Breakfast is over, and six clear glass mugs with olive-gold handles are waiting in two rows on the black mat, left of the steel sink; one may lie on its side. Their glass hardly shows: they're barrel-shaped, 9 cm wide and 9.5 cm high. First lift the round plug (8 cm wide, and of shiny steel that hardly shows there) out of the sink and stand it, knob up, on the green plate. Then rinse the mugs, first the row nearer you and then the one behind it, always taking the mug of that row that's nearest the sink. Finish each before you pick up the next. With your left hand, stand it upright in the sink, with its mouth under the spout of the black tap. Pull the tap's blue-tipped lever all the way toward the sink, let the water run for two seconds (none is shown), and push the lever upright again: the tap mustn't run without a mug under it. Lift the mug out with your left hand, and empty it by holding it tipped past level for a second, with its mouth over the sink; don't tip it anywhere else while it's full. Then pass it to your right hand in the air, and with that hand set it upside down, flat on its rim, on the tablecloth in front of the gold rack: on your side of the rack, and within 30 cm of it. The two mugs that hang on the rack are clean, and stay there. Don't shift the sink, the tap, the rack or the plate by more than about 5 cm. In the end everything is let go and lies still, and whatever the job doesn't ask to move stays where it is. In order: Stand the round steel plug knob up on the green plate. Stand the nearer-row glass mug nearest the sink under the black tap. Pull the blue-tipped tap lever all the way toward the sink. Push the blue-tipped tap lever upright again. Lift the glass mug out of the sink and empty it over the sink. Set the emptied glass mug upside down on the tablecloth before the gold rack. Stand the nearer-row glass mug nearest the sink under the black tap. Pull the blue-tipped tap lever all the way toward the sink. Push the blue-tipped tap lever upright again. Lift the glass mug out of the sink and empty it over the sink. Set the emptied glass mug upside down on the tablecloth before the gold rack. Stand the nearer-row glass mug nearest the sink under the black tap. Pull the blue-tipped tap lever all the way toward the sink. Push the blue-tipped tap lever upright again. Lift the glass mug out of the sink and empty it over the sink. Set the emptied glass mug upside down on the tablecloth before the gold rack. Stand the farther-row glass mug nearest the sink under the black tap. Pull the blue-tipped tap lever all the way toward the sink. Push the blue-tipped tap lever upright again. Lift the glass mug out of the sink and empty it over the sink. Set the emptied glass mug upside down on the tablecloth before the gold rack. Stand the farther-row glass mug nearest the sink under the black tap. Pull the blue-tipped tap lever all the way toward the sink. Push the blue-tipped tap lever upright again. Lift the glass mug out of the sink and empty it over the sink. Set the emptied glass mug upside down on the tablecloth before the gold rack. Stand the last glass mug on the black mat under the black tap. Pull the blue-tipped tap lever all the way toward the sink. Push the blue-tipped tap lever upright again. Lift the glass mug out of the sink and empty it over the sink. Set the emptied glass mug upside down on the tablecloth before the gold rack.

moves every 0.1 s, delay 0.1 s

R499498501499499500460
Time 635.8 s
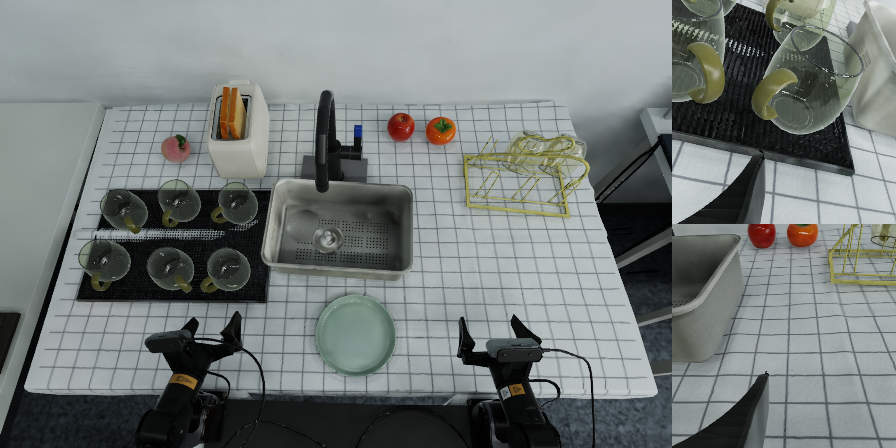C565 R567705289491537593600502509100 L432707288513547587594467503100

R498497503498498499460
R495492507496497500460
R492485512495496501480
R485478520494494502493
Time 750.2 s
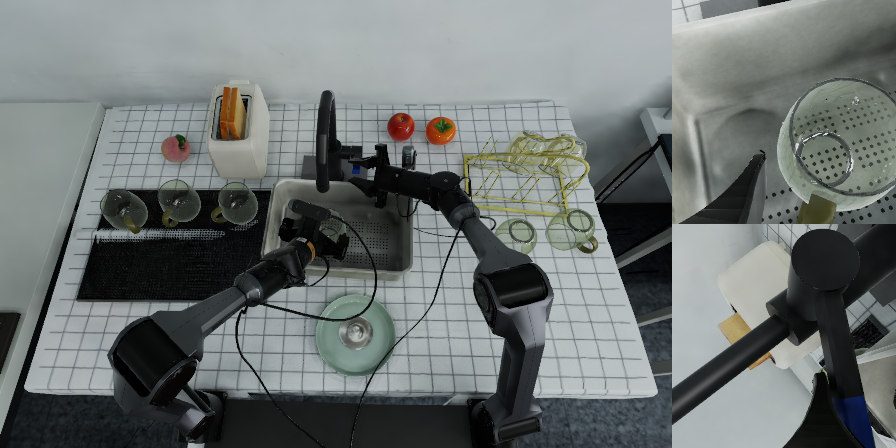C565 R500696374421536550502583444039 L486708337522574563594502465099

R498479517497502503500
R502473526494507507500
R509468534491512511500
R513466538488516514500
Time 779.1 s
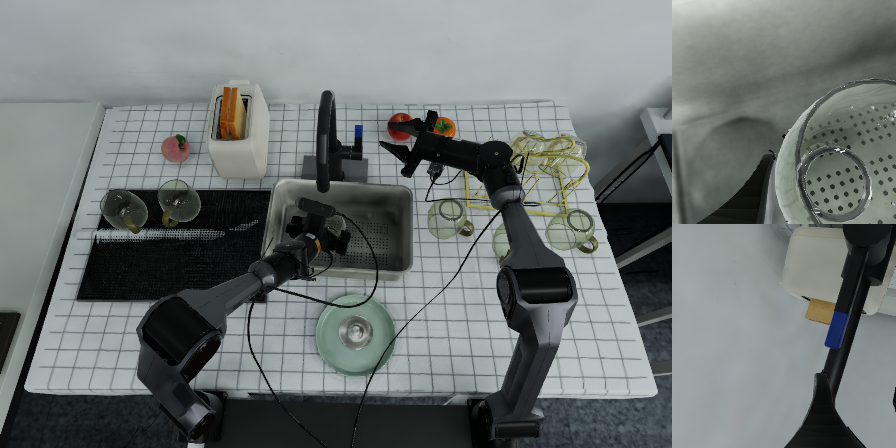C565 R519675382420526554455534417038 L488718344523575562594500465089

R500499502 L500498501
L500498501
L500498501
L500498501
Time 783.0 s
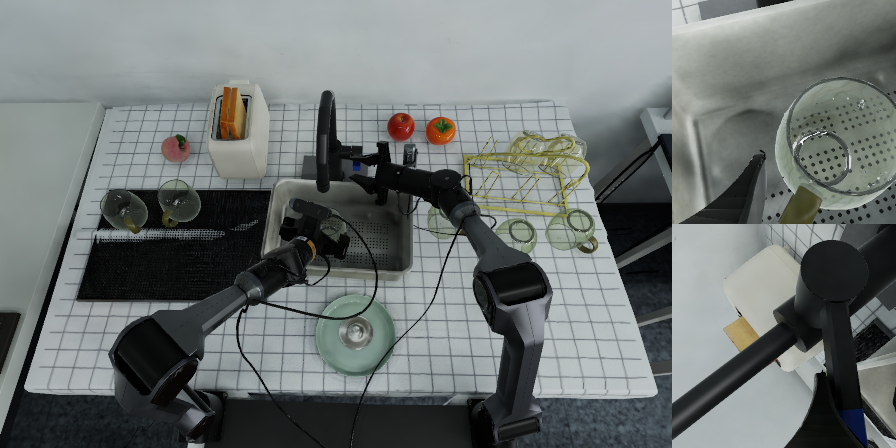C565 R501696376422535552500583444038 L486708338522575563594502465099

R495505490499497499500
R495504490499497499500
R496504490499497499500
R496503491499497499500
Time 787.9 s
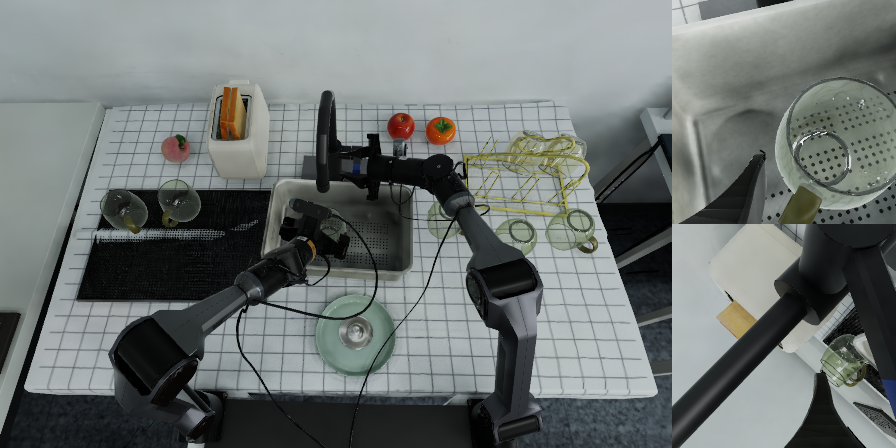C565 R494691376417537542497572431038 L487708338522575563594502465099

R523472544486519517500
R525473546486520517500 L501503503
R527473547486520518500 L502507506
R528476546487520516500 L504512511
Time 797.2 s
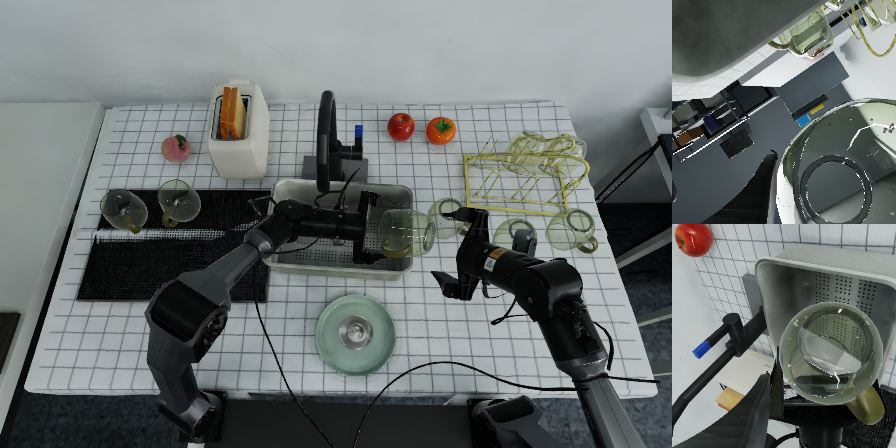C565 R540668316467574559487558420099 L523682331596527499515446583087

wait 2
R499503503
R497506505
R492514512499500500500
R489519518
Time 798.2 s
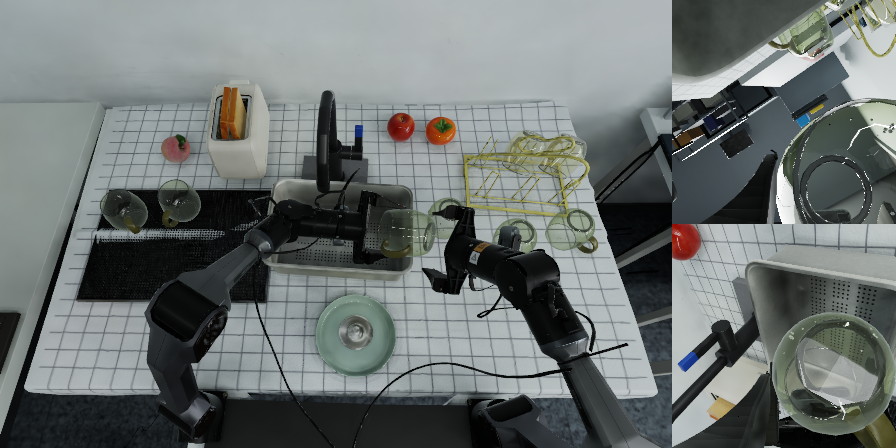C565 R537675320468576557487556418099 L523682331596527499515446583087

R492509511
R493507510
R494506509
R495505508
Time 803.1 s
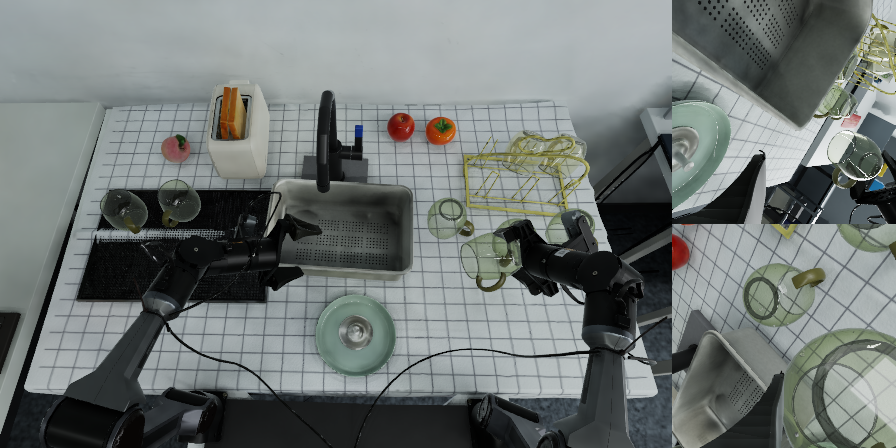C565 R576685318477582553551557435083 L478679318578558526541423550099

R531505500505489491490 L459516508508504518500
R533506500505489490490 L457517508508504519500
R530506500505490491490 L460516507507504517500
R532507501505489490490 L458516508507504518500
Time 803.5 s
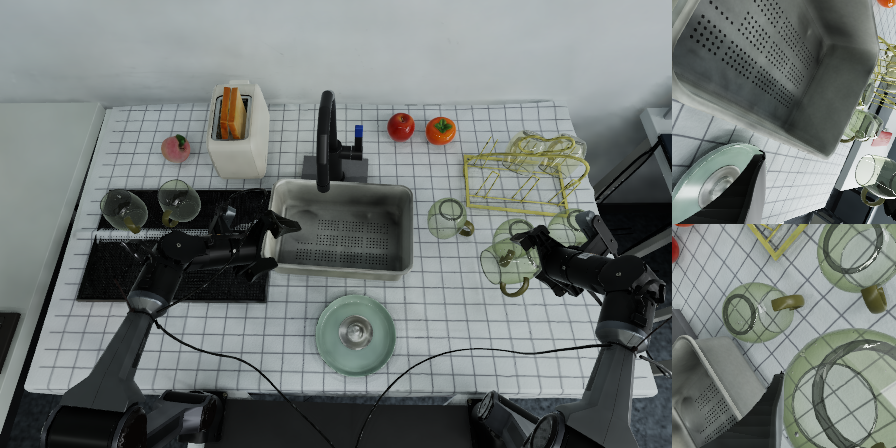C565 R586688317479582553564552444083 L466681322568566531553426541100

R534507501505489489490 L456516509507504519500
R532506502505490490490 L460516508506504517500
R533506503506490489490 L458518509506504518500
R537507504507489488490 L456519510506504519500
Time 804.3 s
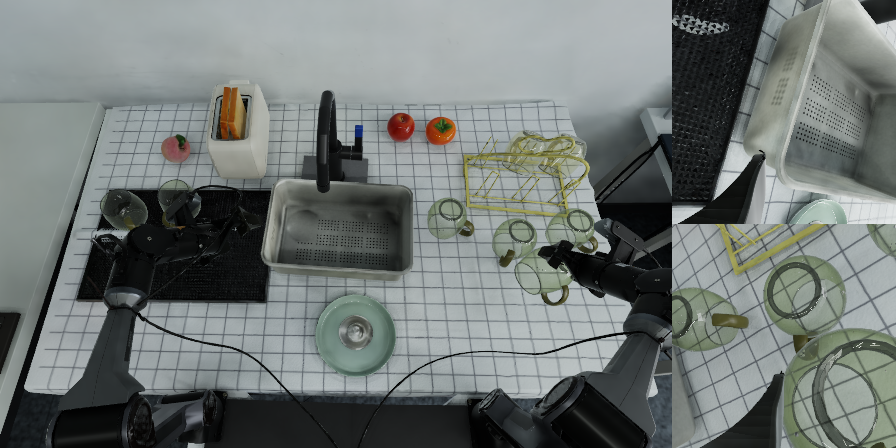C565 R605696316482582554586540467083 L445684329548577543576439523100

R537506507508491487490 L454520515505503518500
R539506507508490486490 L453520516505503519500
R537506507508490487490 L456520514505503518500
R537508507508490487490 L455520515505503519500
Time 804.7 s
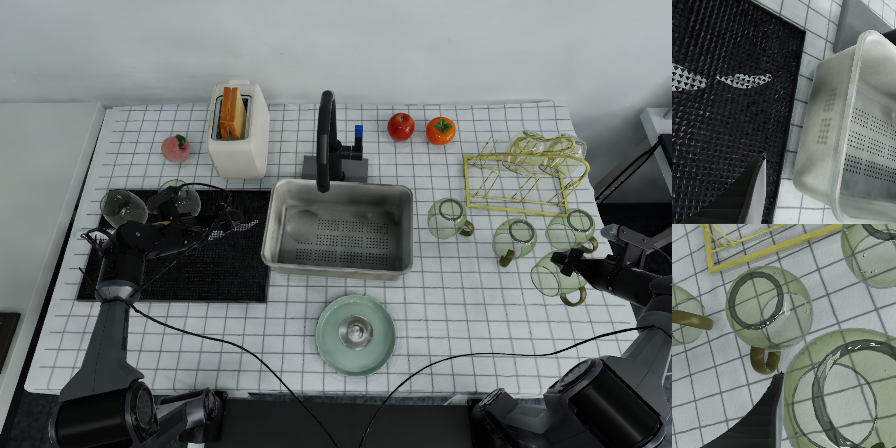C565 R615702316485581556593531481083 L433687334537579549585450516100

R536509507508490487490 L453520516505503519500
R534508507508491487490 L456520514504502518500
R532510507508491487490 L455520515505502518500
R531512507508491487490 L454520516505503519500
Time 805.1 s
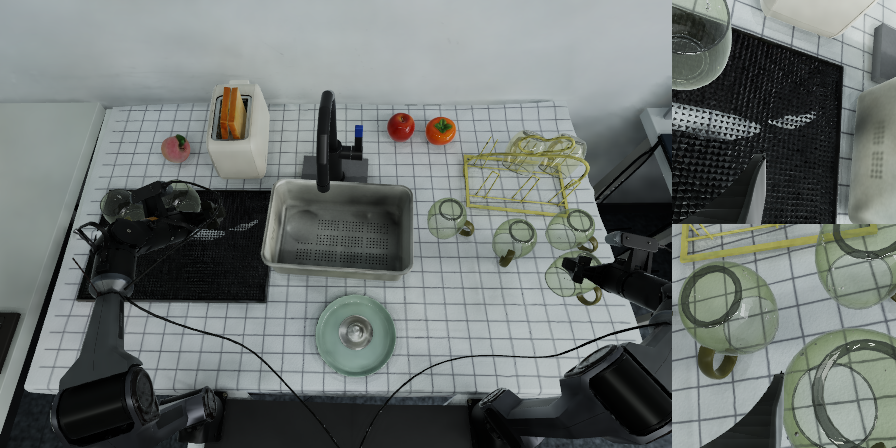C565 R624708317487580559598520495083 L422690339525579556592463510100

R529511506507492488490 L457520514504503518500
R525511505506493489490 L457520515504502518500
R522509504506494490490 L460519515503502516500
R519508504505495491490 L464518515503502515500
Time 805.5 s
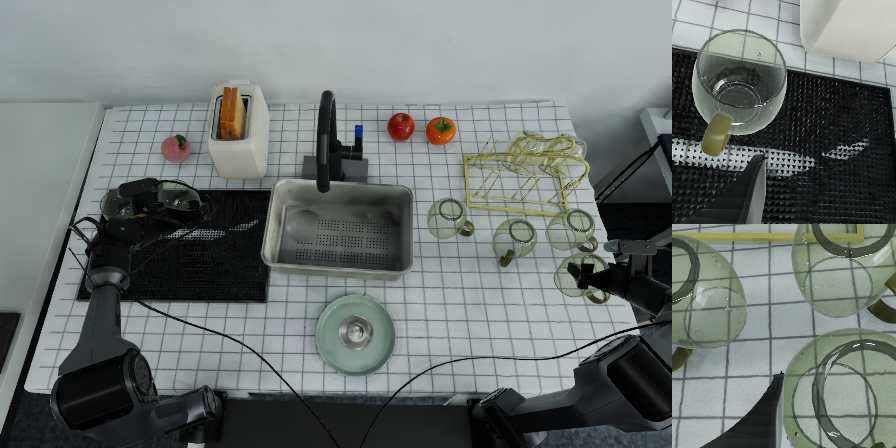C565 R630715319489578561599510506083 L410693345513577562598479505100

R515504503504497493490 L472517510501501512500
R512503501504499495490 L476516508500501510500
R510502500503500496490 L478516506500501509500
R509503499502500497490 L479516505499501508500
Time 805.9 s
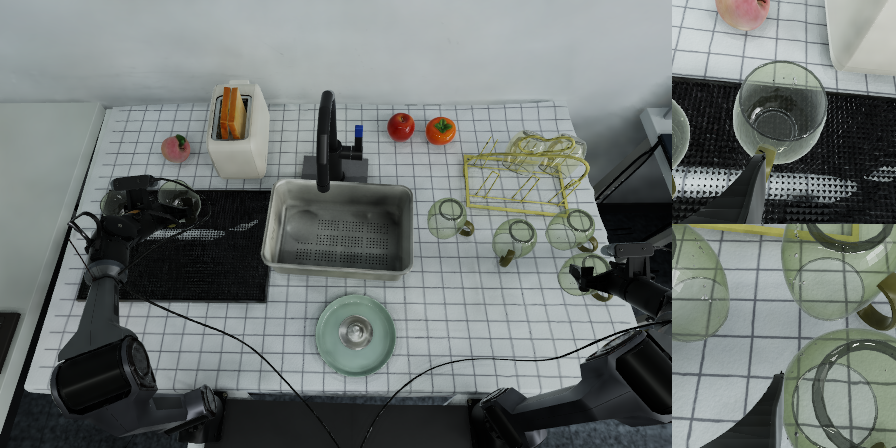C565 R633718320491577563599503511083 L404695349506575566599490503100

R508504498 L481516504499500507500
R507505498501500499490 L483516503498500506500
R507506497 L485515502498500506500
R506507496 L486515502498500506500
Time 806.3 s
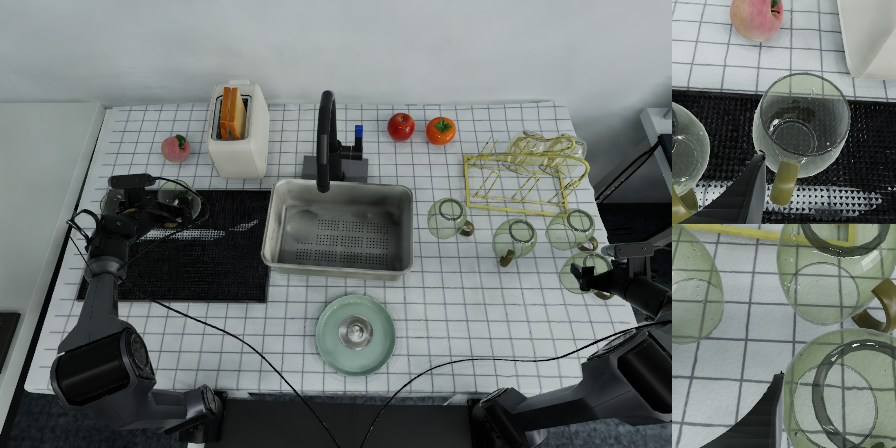C565 R634718320491576564599501513083 L400697352502574567600495502100

R506508496 L486515502498500505500
R505508496 L486515501498500505500
R505508495 L488515500498500504500
R504508495 L490514498497500503500
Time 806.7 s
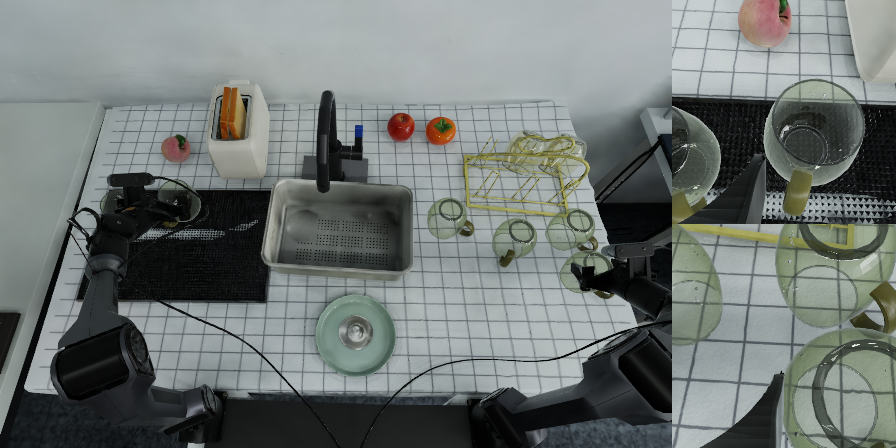C565 R635718321491576565599500513083 L398697353500573568600498502100

R504508495 L492514497497500503500
R504508495 L493513497497500502500
R504508495 L493513496497500502500
R503507495 L493514496497500502500
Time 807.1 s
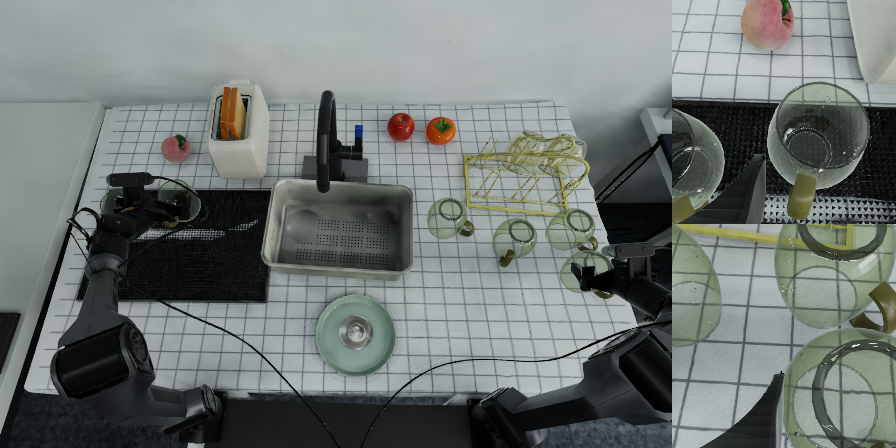C565 R635718321491575565599500513083 L398698354499573569600499502100

R503507495 L494512496497500502500
R503507495 L497510497
R502506495 L499507497
R502506496 L500504497
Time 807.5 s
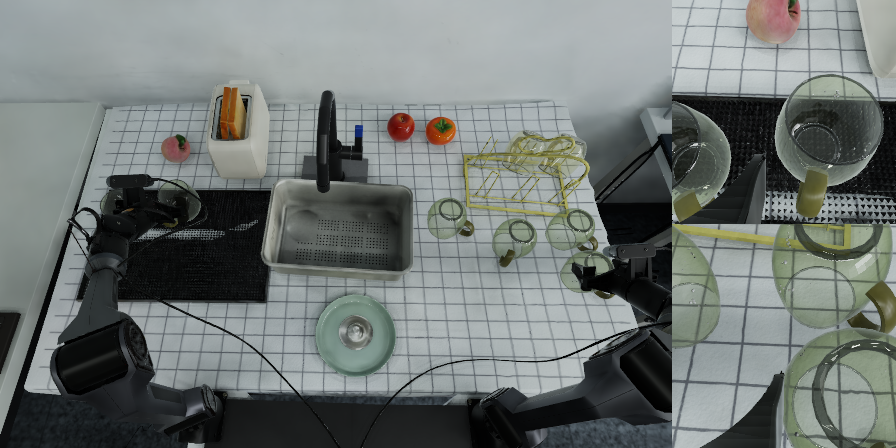C565 R635718321491575566599501512083 L396700353498574568600501502100

R501506496 L500502498
R501506497
R501506497
R501506496
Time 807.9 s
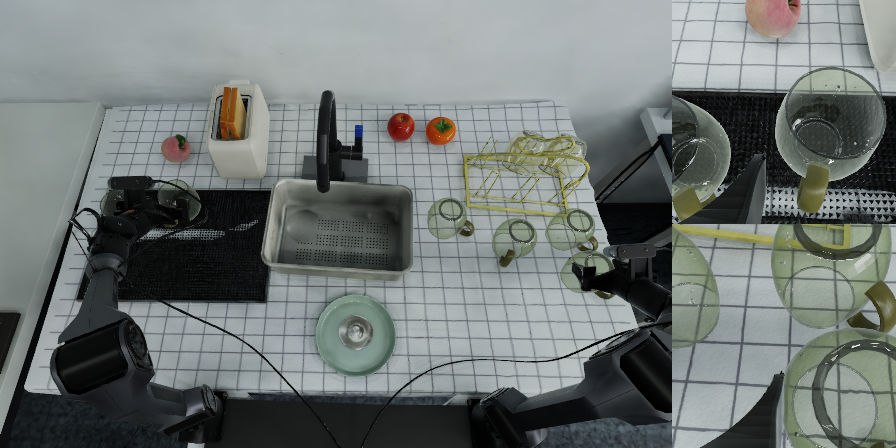C565 R635718321491575566599501512083 L396701353498574567600501502100

R501506496
R501506497
R501506497
R501506497
R501506496
R501506496499500499517
R501506497499500499518
R501506497499500499514
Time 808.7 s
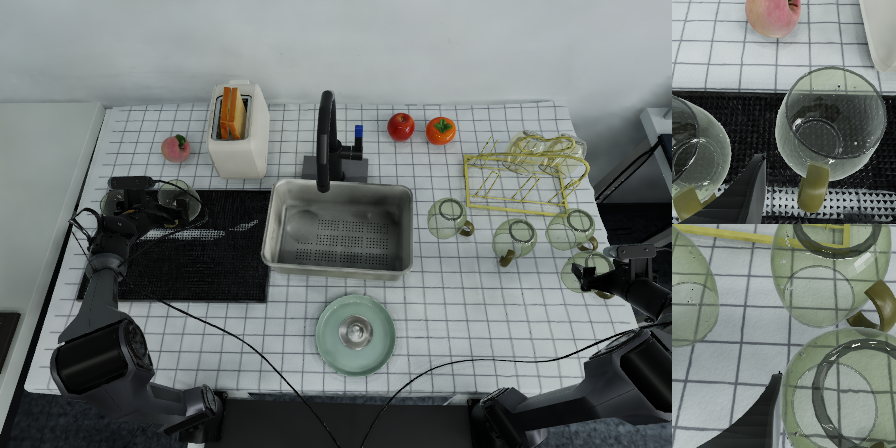C565 R636720320492576565599500512092 L396701353498574567600501502100

R499495501
R497490504
R498490504
R498491503
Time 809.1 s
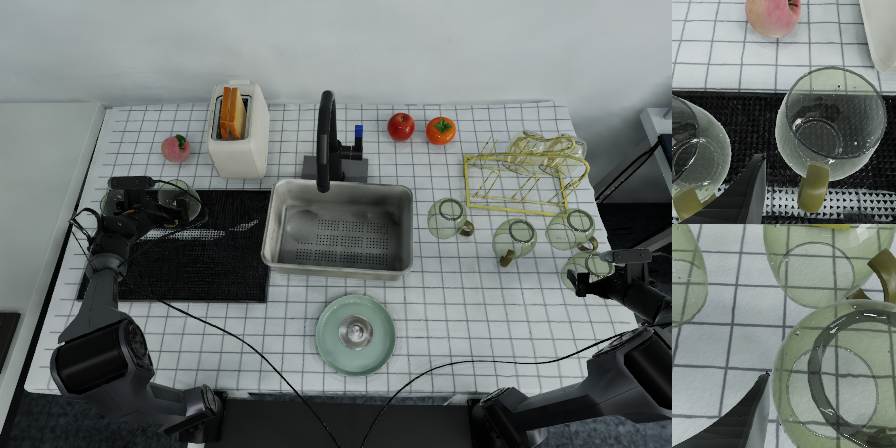C565 R636723318493577563599500512099 L396701353498574567600501502100

R497490502 L500503504
R498490501 L499506507
R499484499 L499515516
R501479496 L499522524501499499500
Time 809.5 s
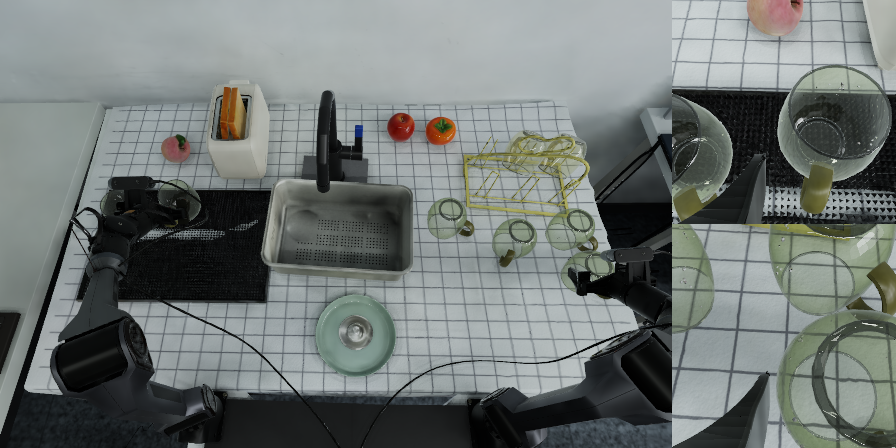C565 R636720319492576564599499512099 L395703353497575566600502502100

R501468493500501501500 L500523529
R500460492500502502500 L501522530502499500500
R494457493499504505500 L501517527
R489457494497506507500 L501513523
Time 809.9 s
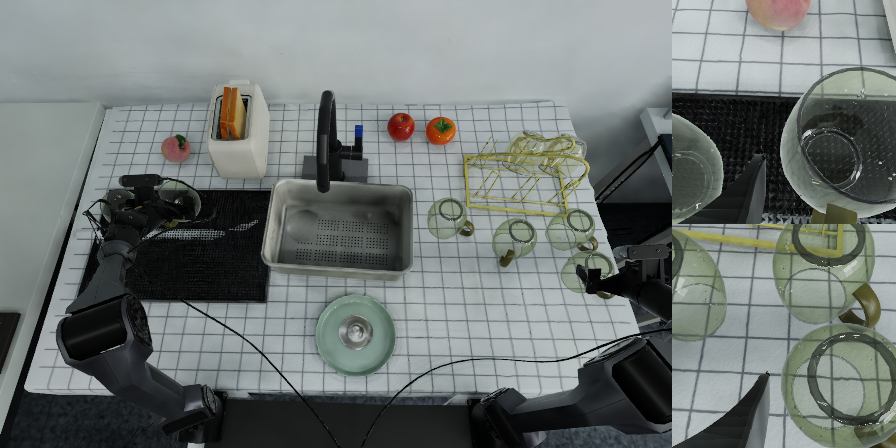C565 R635710317492576565599501511099 L395712361496575566600501504100

R491471496497505506500 L501507516
R485475500497507508500 L502503512
R477476504496509511500 L503502511
R468476510495511514500 L503500509
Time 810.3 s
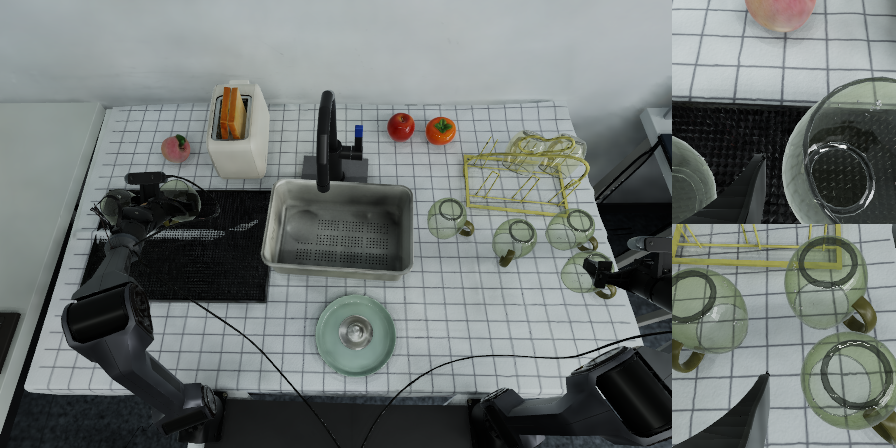C565 R631699316491577564599510503099 L394715365496575566600502504100

R464478513495512516500 L503499507
R474487510496509511500 L503498506
R473491512496508511500 L503497506501500499460
R469492514496508512500 L503497505501500499460
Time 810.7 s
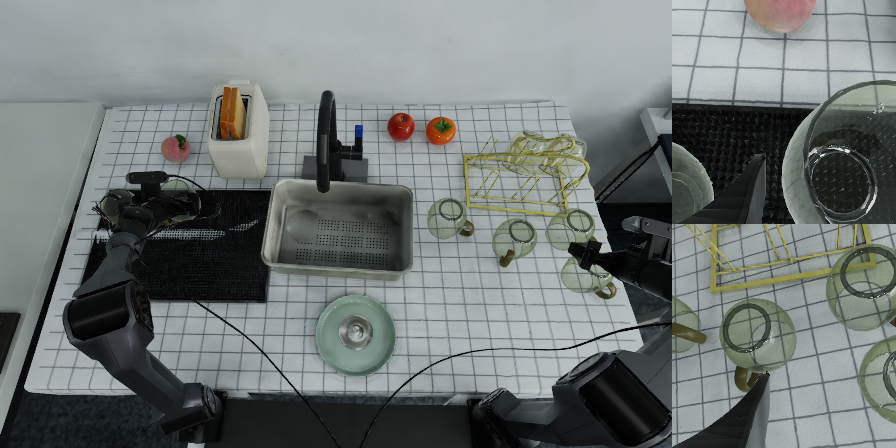C565 R621693320485578561596526490099 L394716365496575566600502504094

R472493513496507511500 L503498505501500499460
R470493514496507511500 L503498504501500499460
R467494516496507512500 L503498503501500500460
R470495515496507511500 L502498502
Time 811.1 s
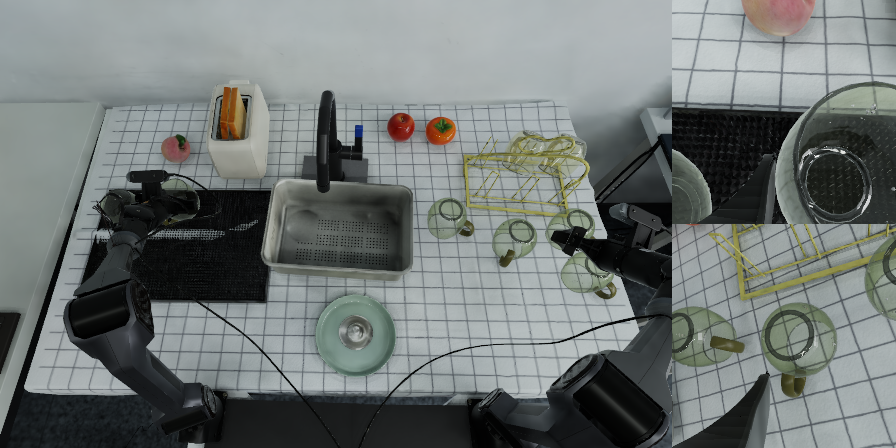C565 R611692324479578559590538481099 L395716366496575567600502504089

R468494516496507512460 L501494502
R465494517496508512460 L500491501
R469494515496507511460 L500490501
R468493516496507511473 L505482500502501500490
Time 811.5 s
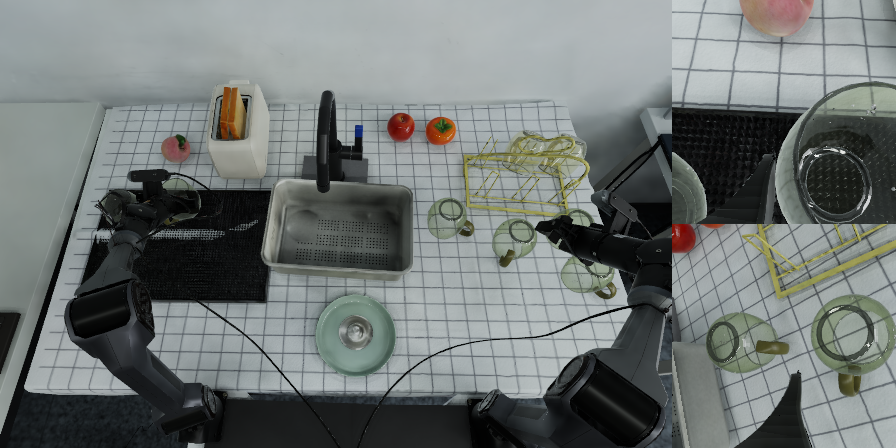C565 R599691330472577557582550472058 L395716366496575566600501505089

R466492517496507512487 L509474499503502501490
R470492516496507511500 L510472499503502501490
R469492516496507512500 L516464498505502501490
R468491517496507513500 L521459496506501501490
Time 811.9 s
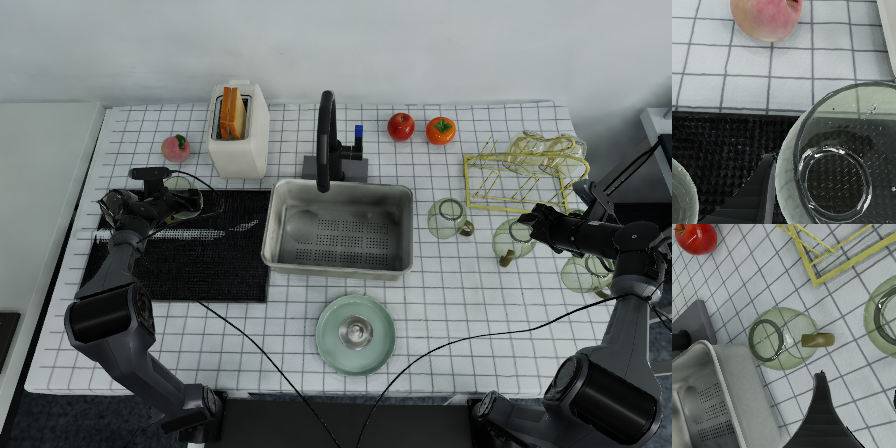C565 R588688334466576555572559464039 L398712366497575566600500503089

R469492516496507513500 L523459495506501502490
R469493516495507513500 L527462491505502501490
R470493516495507513500 L529466489505502501490
R470492517495507513500 L532466488505502501490
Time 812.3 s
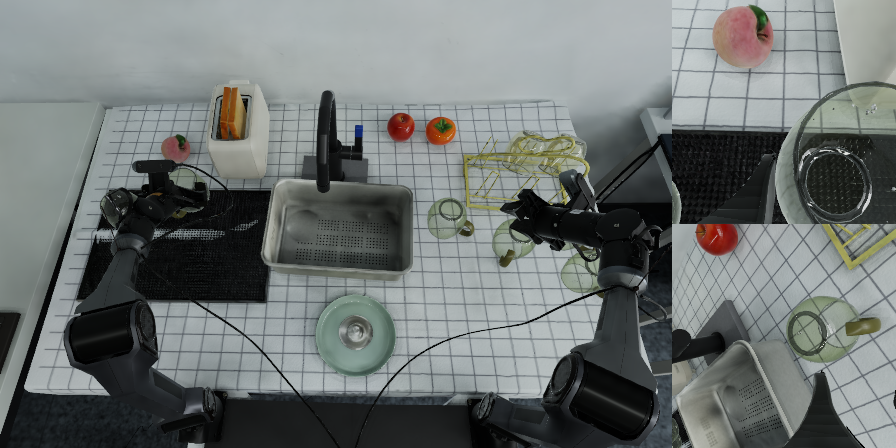C565 R578685339460573555561566456039 L406702365499572570600500501089

R479495513496505509500 L522474491505501501490
R479495513496504510500 L522474491505502501490
R476494514496505511500 L526474490506502501490
R472492516495506513500 L532470489507502500490
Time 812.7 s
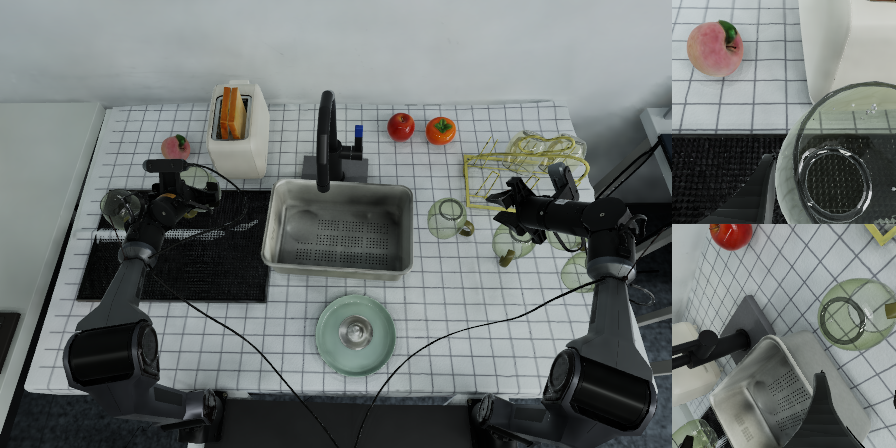C565 R571683342455571554550570449039 L416696361501570572600500499089

R478494513496504509500 L523474492507501500490
R479494513496504510500 L523474493508502500490
R476494513495504511500 L526474492509502500490
R472492515494505513500 L533472490509503500490
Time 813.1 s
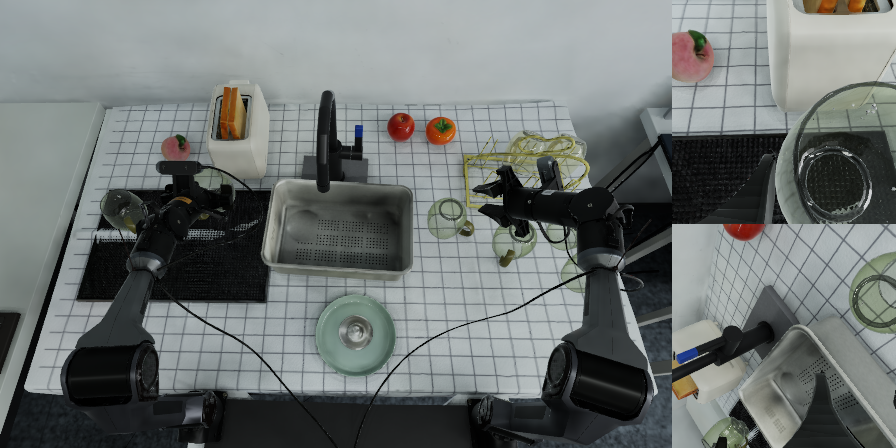C565 R564681346450568554539573444039 L426691357505568573600498495089

R479494512496504509500 L522475493508502500490
R479494512496504510500 L523476493509503500490
R476494514495504511500 L528476492510504499490
R473493516494505513500 L535476490511505498490
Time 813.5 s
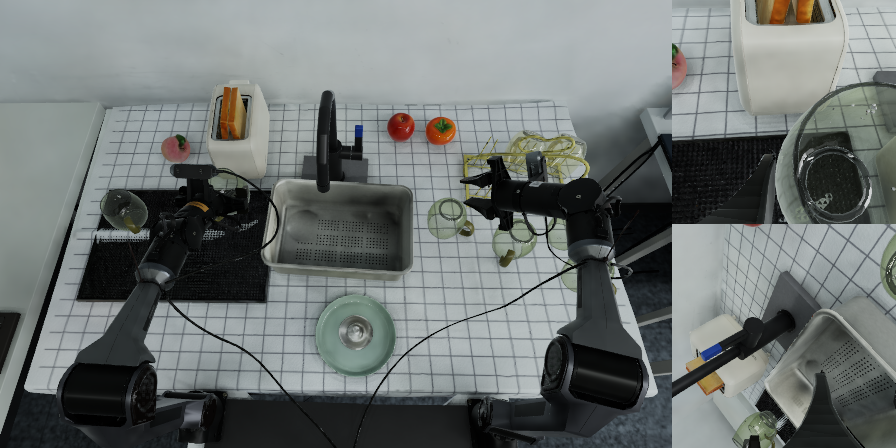C565 R557678350445565553528574439039 L436687354509565575600497491089

R471493517493505514500 L538476489511506497490
R471493518493505515500 L539477489511506497490
R472494518494505514500 L536479490510506497490
R472494519494506514500 L537483490509507497490
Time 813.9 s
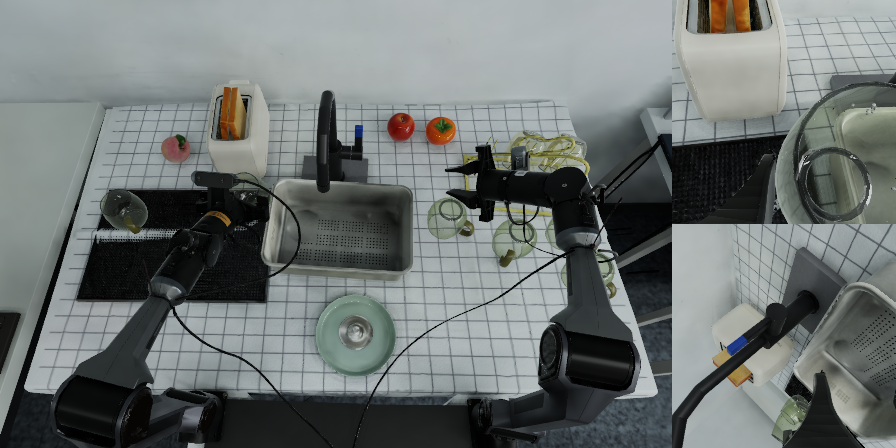C565 R548676354438560551514572432039 L449685349515561578599495484089

R472494520493506515500 L539487490508509497490
R476495520494506513500 L535489491508509497490
R477496521494506514500 L535496493506509497490
R476496522494506514500 L535503495504509498490
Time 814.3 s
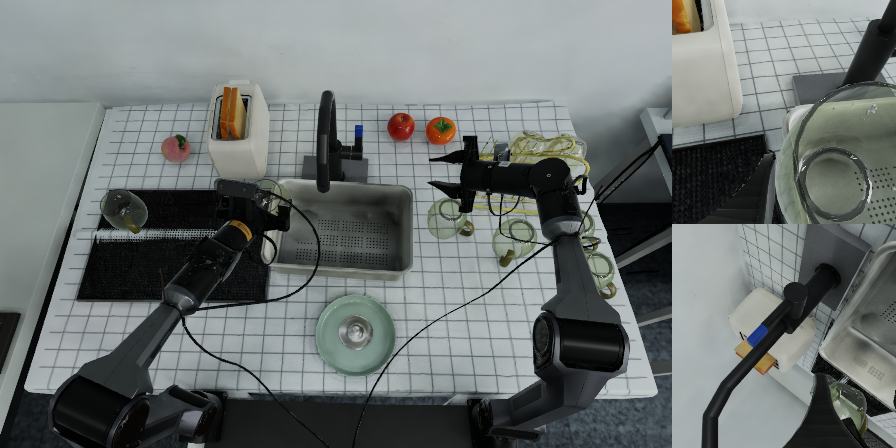C565 R540674359432553550499568427039 L460685344523558578597493476089

R478496522494506513500 L534506496503509498490
R479497522494506513500 L532515498500508500490
R480498522494506513500 L530522500498508501490
R480499522494506514500 L530526501497507502490
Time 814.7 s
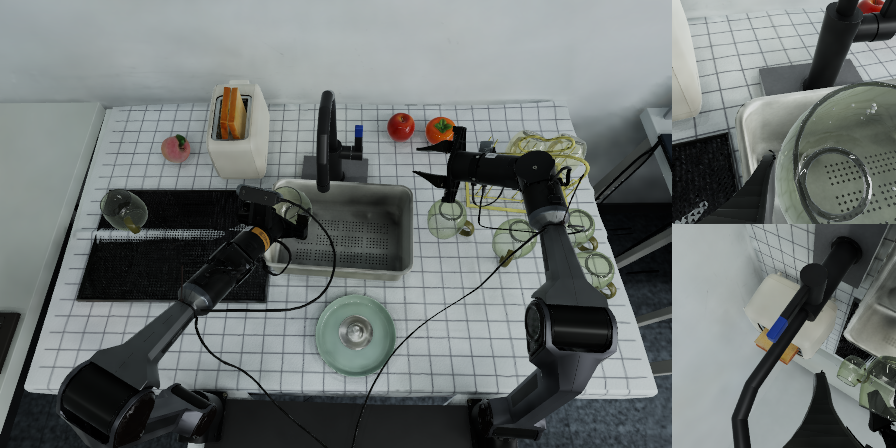C565 R533673365427547550486562423039 L470691342529560575595493469089

R485500517496504510500 L521514502499505501490
R486500517495504509500 L521512504499504501490
R485500519495505510500 L523514507498503502490
R483500521494506512500 L526521507497503504490
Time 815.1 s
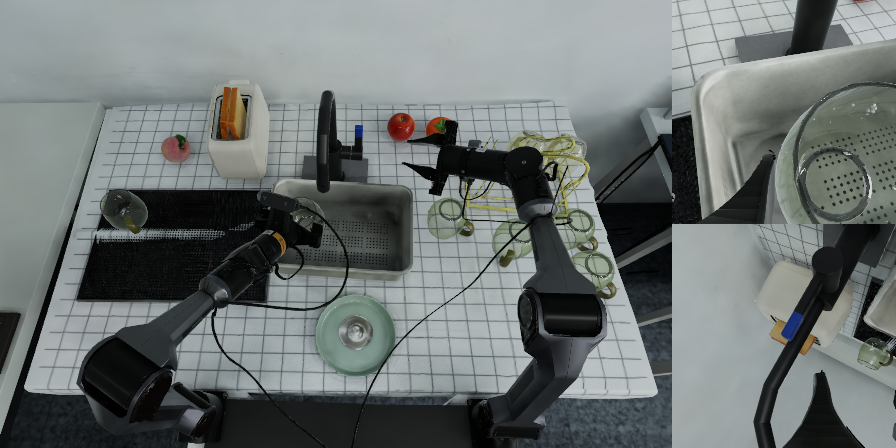C565 R528673369424541551476555420039 L477701342530566569594494465089

R487500517495504510500 L518515505498502504490
R488501517496504509500 L514514505498501504490
R488501517496504509500 L513512506499500504490
R488501517496504510500 L513512506499500504490
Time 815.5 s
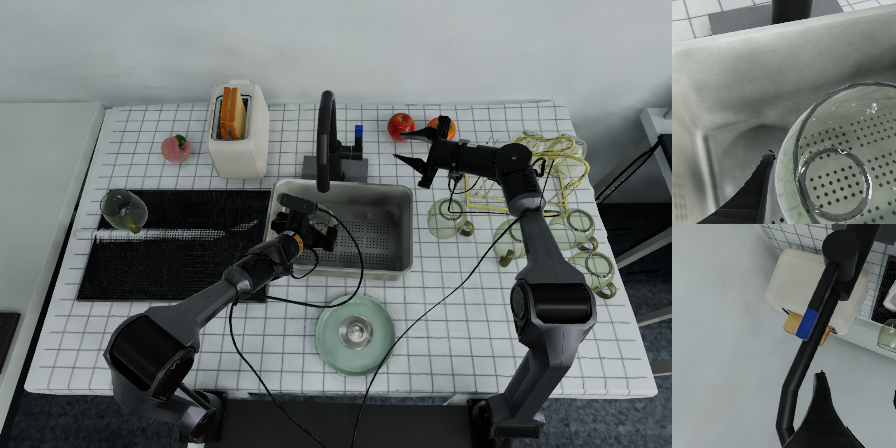C565 R525673374422535552468548418039 L483709343528571564593496464089

R488502516496504509500 L511510505500500503490
R492501513497503506500 L507504504
R493501512497503505500 L506501504501500502490
R493501511497503505500 L505499505
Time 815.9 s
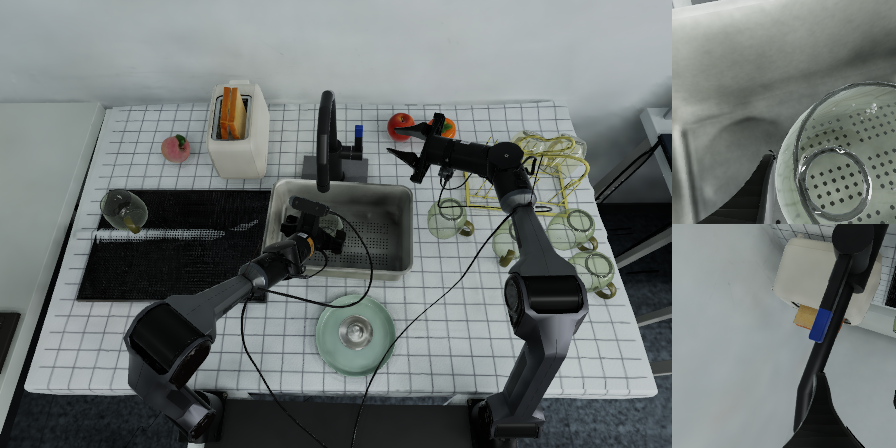C565 R522674378421531552462542418039 L486715343525574562593498464089

R493502511497503506500 L505500505502499502490
R493502511498503506500 L504500504501499502490
R493502511498503505500 L503500504
R494501510498502504500 L502499504
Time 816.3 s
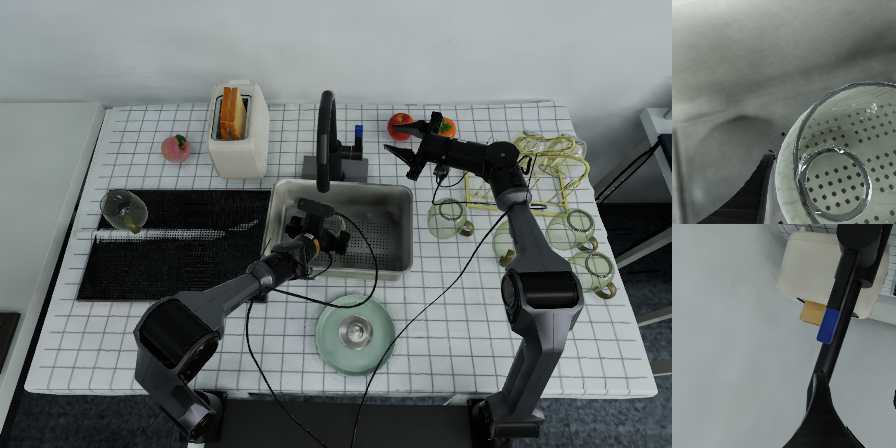C565 R520674380420528553458537417039 L488717343523575562594499465089

R494501510498502504500 L500500503
R495501508498502504500 L499500502
R496502506499502503500
R497502505
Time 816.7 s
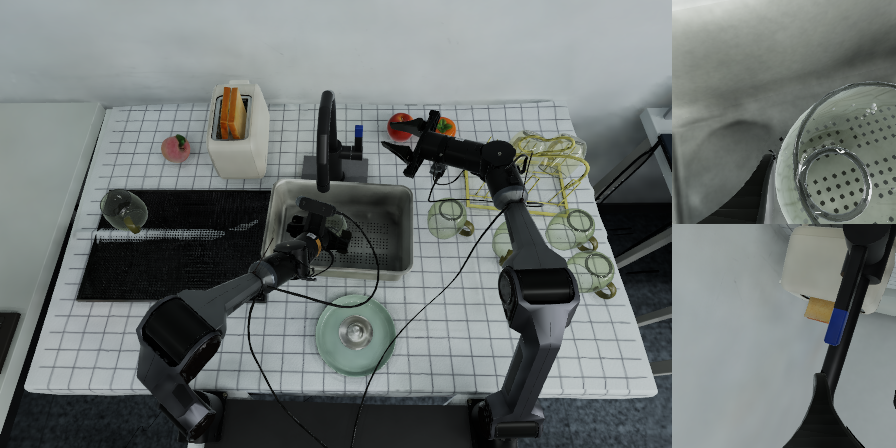C565 R519674381420526554456535417039 L489717344523574563594500465089

R498502504
R498503504
R498503504
R498503503
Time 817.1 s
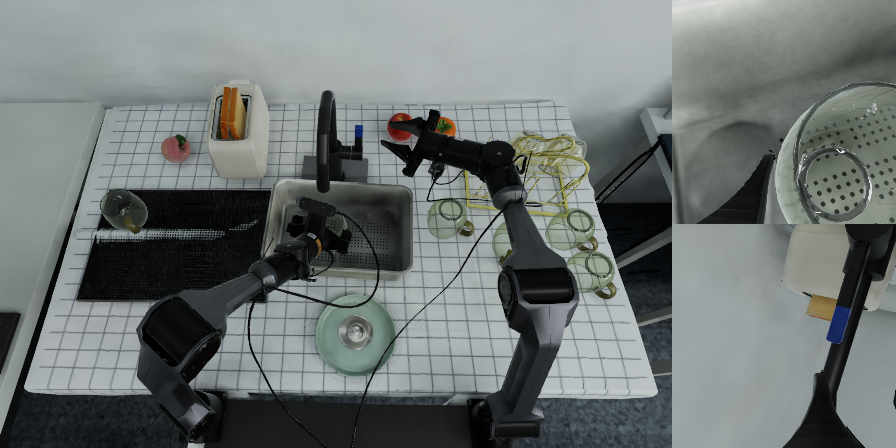C565 R519674382420525554455534417039 L489717344523574563594500465089

R499502502
hold
hold
hold
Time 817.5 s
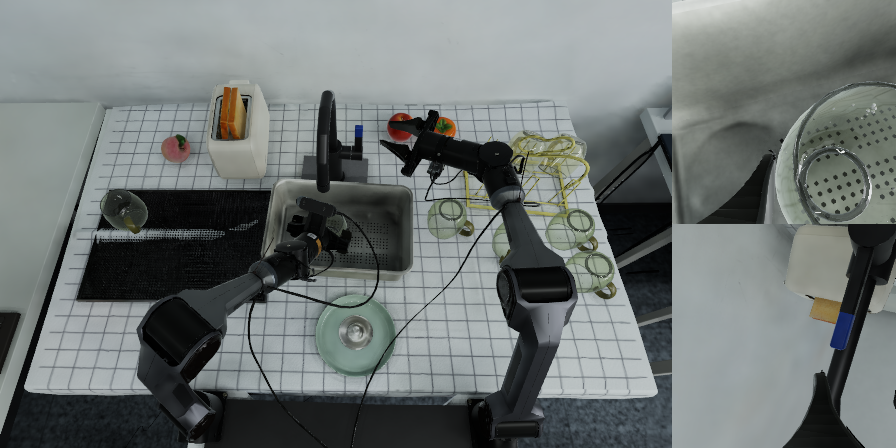C565 R519675383420525555454533418039 L489717344523574563594501465089

hold
L499500500500500501514
L499500500500500501512
R496502503 L499496497500500501510
